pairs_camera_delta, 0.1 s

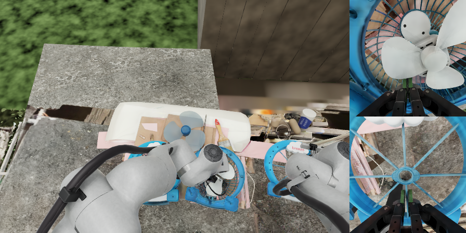R 534 275 974, 1 50 87, 97 20 -12, 5. L 134 287 1076, 0 47 88, 79 54 -29, 0. Camera 1209, 0 -49 -87

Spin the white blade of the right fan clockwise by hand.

R: position x=+0 y=+0 z=+0 grip=-5 | L: position x=+10 y=-29 z=+17 rotation rx=-1.4 ry=+0.5 rz=+0.2 grip=+1
